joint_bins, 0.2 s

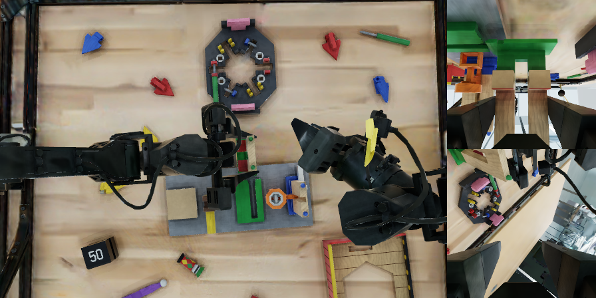R joints 9 73 60 -32 44 102, 65 -108 254, 60 61 -52, 6 61 79, 49. L joints 4 108 50 28 0 0, 33 -30 95, 6 -87 -50, 100 6 0, 60. Camera 3 -4 870, 5 3 -100, 0 -100 -3

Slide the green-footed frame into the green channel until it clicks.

128 128 128 128 128 128 158 129 130 127 132 129 128 59
